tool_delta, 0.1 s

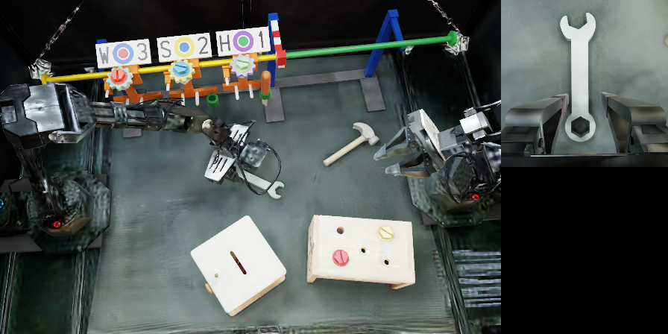R 245 743 304, -77 63 -13, 62 68 -40, 37. L -38 973 373, 38 90 -21, -46 -2 -89, 37. Camera 1003, -2 93 37, 100 2 0

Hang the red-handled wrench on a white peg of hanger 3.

R500500500500500500501 L502494504502499499501
